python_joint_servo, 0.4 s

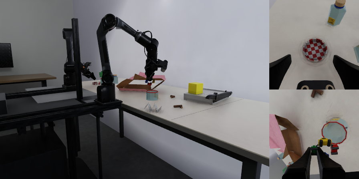R joints -27 87 -48 42 58 -3, 282 -318 132, 36 45 -82, -66 -50 -56, 14. L joints 62 89 -19 80 -35 -31, 236 461 69, 70 10 -71, 8 -100 -5, 98. Camera -471 -1174 271, 58 79 -18, 80 -60 -1
right.servo_j([-0.472, 1.524, -0.836, 0.726, 1.008, -0.047])
right.gripper.move(0.014)
left.servo_j([1.085, 1.562, -0.332, 1.400, -0.618, -0.539])
left.gripper.move(0.098)

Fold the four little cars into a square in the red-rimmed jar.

right.servo_j([-0.478, 1.585, -0.846, 0.706, 0.962, -0.026])
right.gripper.move(0.000)
left.servo_j([1.104, 1.595, -0.350, 1.470, -0.662, -0.595])
left.gripper.move(0.100)
